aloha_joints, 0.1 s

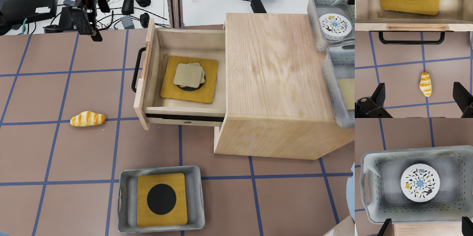R joints 77 -68 46 -68 -91 83, 637 -392 451, 0 0 -100, -100 9 0, 89. L joints -97 -110 -55 -106 90 89, 598 161 424, 0 0 -100, -100 10 0, 88. Camera 175 -26 807, 42 4 -91, -2 -100 -5
[-1.694, -1.911, -0.956, -1.856, 1.562, 1.547, 0.99, 1.342, -1.193, 0.807, -1.193, -1.584, 1.451, 1.00]

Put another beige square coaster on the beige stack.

[-1.694, -1.911, -0.956, -1.856, 1.562, 1.547, 1.00, 1.385, -1.191, 0.832, -1.221, -1.584, 1.504, 1.00]
